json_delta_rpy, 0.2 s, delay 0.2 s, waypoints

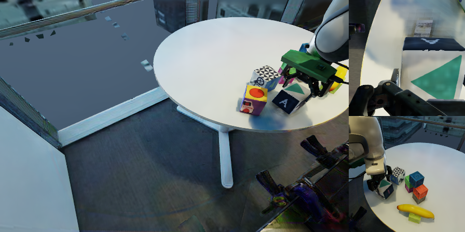R 431 -178 66, -1 0 -100, 100 0 -1, 88. Camera 250 416 526, 57 -28 -78, -50 -86 -6

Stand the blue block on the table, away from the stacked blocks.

{"arm": {"position": {"x": 27.5, "y": -48.7, "z": 97.9}, "rotation": {"roll": 0.3, "pitch": -0.3, "yaw": -8.9}}}
